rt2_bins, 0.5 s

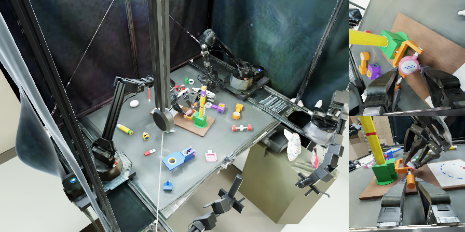R 43 -123 49, -30 95 3, 94 30 -12, 14. L 28 -49 56, -68 -18 -71, 44 68 -59, 41. Camera -682 661 1017, 54 -46 -71, -66 -75 0

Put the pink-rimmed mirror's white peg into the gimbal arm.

0 128 128 128 128 128 128 255 125 133 128 127 129 129 255
